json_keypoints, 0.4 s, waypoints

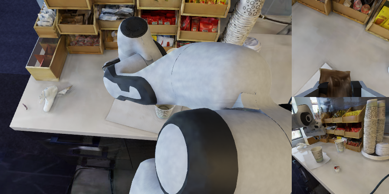R 478 104 153, 25 11 -96, 51 -86 3, 27. Camera -6 4 804, 49 5 -87, 9 -100 0
{"arm": {"points": [447.9, 90.8, 268.0, 465.9, 124.6, 151.9, 490.1, 83.9, 153.4]}}

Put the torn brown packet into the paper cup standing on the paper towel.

{"arm": {"points": [420.7, 46.3, 284.3, 427.9, 76.0, 166.5, 451.2, 42.5, 166.6]}}
